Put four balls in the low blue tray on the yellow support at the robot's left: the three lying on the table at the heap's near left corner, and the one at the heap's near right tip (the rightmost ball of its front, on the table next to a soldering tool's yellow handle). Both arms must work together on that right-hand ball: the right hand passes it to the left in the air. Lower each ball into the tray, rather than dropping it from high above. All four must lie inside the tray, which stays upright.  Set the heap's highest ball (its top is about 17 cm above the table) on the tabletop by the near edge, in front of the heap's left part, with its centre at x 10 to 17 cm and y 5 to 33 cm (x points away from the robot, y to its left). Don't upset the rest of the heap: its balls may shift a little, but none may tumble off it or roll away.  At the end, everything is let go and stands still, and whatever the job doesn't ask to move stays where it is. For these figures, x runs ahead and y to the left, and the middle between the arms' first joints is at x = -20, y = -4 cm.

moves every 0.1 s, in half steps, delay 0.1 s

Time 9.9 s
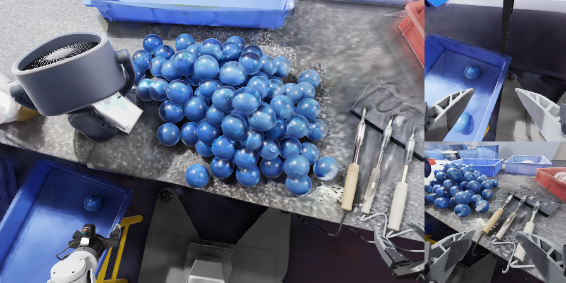C574 R600664247480558579597504522079e556640146 L406742246496585552600504501078e438637157

L581420459511532492500
L584418467513530492500
L588416482513530492500
L588418493511530492500
L589418511513532492500
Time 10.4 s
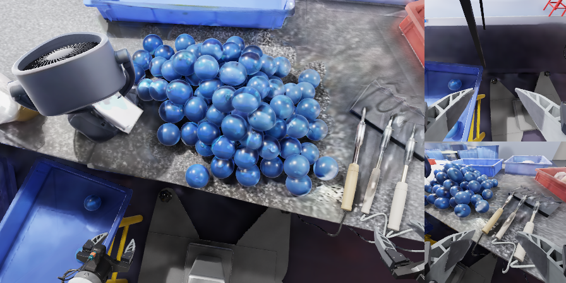C574 R600664247480558579597504522079e556640146 L427722238517578560596499474078e439619144

L588420521513532492500
L585420538513530490500
L584422548515530490500
L580426559515532492500e483520509
L579430565513532492500e479538519
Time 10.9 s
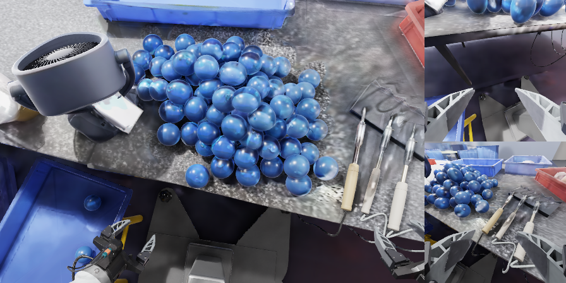C574 R600664247480558579597504522079e556640146 L449703246540569560585496448078e434613143

L574430576515530492500
L574430576517530491500
L574430576517530491500
L574430576515532492500
L570434570515530492500
